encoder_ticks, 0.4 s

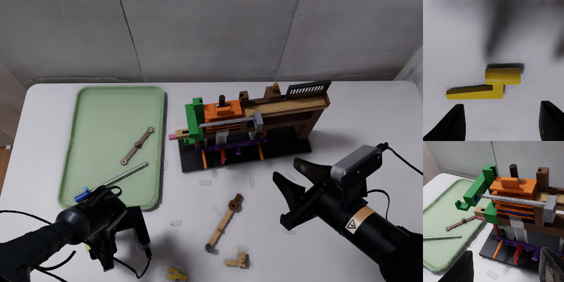R joints 33 52 -36 10 11 0, 257 -125 310, 72 57 -39, 54 -82 -20, 45. L joints -26 96 -37 19 52 28, 182 273 57, -12 33 -94, -94 -35 -1, 51. Camera 67 12 864, 41 -1 -91, -1 -100 0
2429,2637,1638,2162,2175,2046,45,1749,3138,1626,2261,2643,2367,51

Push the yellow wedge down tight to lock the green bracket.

2434,2646,1637,2161,2189,2039,46,1746,3146,1636,2272,2635,2357,52
